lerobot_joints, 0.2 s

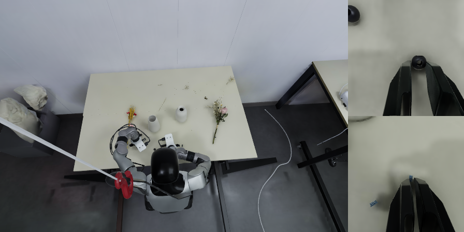R joints -47 -28 58 -13 82 24 -70, 300 -12 10, 72 12 -68, 18 -98 1, 2. L joints -86 51 -104 51 -23 -60 -72, 255 170 13, -32 -20 -93, -54 84 0, 14. Camera -106 -25 1160, 46 -3 -89, -7 -100 0
{"right_j1.pos": -46.6, "right_j2.pos": -28.0, "right_j3.pos": 57.7, "right_j4.pos": -13.0, "right_j5.pos": 81.7, "right_j6.pos": 23.8, "right_j7.pos": -70.2, "right_grip.pos": 3, "left_j1.pos": -86.1, "left_j2.pos": 50.9, "left_j3.pos": -103.7, "left_j4.pos": 50.9, "left_j5.pos": -23.4, "left_j6.pos": -60.1, "left_j7.pos": -72.1, "left_grip.pos": 18}

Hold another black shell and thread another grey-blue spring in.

{"right_j1.pos": -47.3, "right_j2.pos": -28.8, "right_j3.pos": 57.5, "right_j4.pos": -14.4, "right_j5.pos": 82.4, "right_j6.pos": 24.8, "right_j7.pos": -70.7, "right_grip.pos": 0, "left_j1.pos": -86.9, "left_j2.pos": 51.8, "left_j3.pos": -103.7, "left_j4.pos": 49.2, "left_j5.pos": -24.1, "left_j6.pos": -59.2, "left_j7.pos": -72.8, "left_grip.pos": 0}
